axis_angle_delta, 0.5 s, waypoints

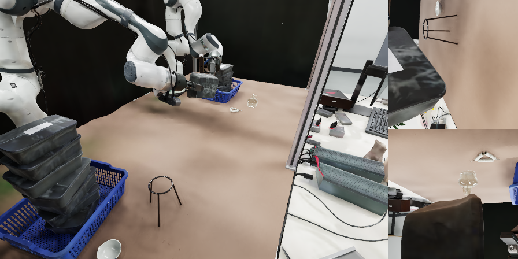R 511 -41 313, 27 89 -38, -96 29 0, 48. L 474 190 276, 32 -87 -36, -13 34 -93, 0. Camera 948 -853 630, -42 75 -51, 87 49 0

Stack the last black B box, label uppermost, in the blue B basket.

right position: 0.2 -0.1 -0.3; rotation: 0.46 0.89 -0.04 12.2; gripper: 0.8
left position: 0.6 -0.6 0.2; rotation: -0.60 -0.28 -0.75 3.4; gripper: 4.2
